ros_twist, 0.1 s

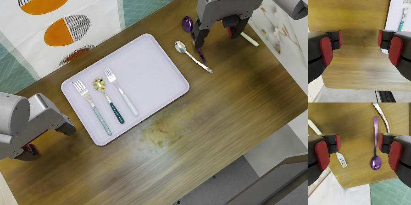R 500 -319 60, 0 0 -100, 32 95 0, 106. L 493 318 108, 0 0 -100, 0 -100 0, 106. Camera 222 128 1032, 20 -14 -97, -56 -83 0

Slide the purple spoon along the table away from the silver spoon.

right_twist: {linear: {x: 0.069, y: 0.083, z: -0.032}, angular: {x: 0.00, y: 0.00, z: 0.00}}
right_gripper: {position: 0.106}
left_twist: {linear: {x: 0.000, y: 0.000, z: 0.000}, angular: {x: 0.00, y: 0.00, z: 0.00}}
left_gripper: {position: 0.106}
